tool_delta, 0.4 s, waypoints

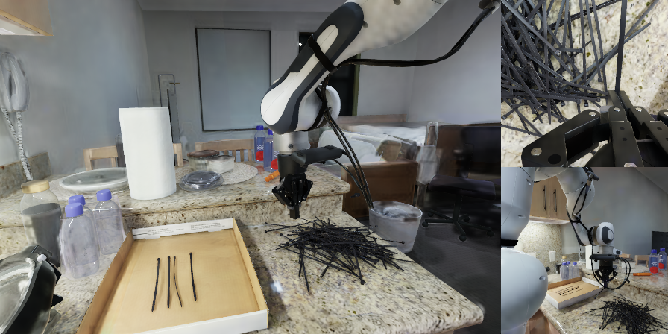R 112 290 643, 5 100 -7, -81 0 -59, 4. Camera 408, -1 24 97, 100 2 0

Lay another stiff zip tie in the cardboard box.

R502576500507498401496
